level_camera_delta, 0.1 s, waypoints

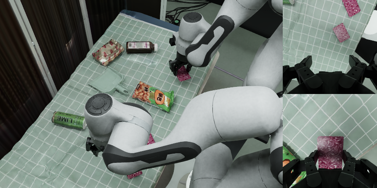R 189 1105 877, -1 100 0, 94 1 34, 55. L -106 960 398, 0 100 0, 99 0 -13, 85. Camera 1183, 0 83 56, 100 0 0

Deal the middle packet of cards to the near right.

R508548517500496498490 L500500500499500500501
